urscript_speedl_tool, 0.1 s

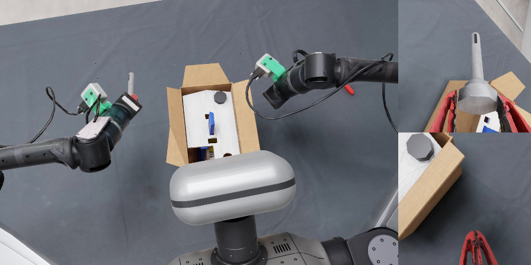R 185 1044 514, -29 93 25, 69 3 72, 0. L -162 970 456, 16 65 74, 66 -63 41, 33. Camera 1287, 0 93 37, 100 0 0

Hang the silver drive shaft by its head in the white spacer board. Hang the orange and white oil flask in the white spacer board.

speedl(in_tool([-0.014, -0.018, 0.039, 0.04, 0.01, -0.12]), a=5) # right
rq_move(255) # right
speedl(in_tool([-0.119, 0.257, 0.031, 0.36, -0.47, -0.16]), a=5) # left
rq_move(255) # left
